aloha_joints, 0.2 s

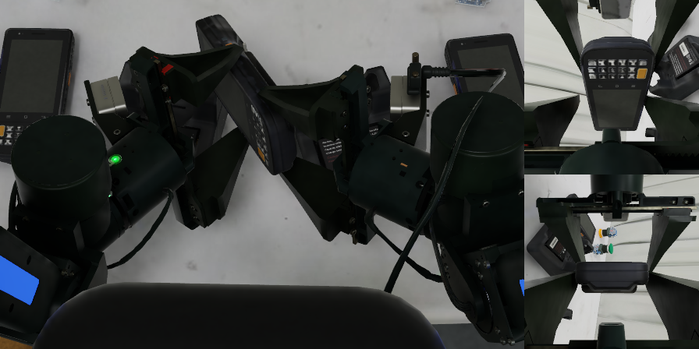R joints 19 114 47 50 -35 88, 421 3 178, 56 79 -24, 25 12 96, 68. L joints -16 121 45 69 25 -100, 458 36 171, 75 -65 -10, -23 -11 -97, 83. Camera -9 4 849, 50 1 -87, 2 -100 0
[-0.282, 2.120, 0.792, 1.201, 0.428, -1.747, 0.99, 0.334, 1.984, 0.820, 0.874, -0.608, 1.537, 0.81]

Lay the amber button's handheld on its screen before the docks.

[-0.227, 2.043, 0.649, 1.252, 0.481, -1.731, 1.00, 0.336, 1.982, 0.820, 0.885, -0.616, 1.536, 0.33]
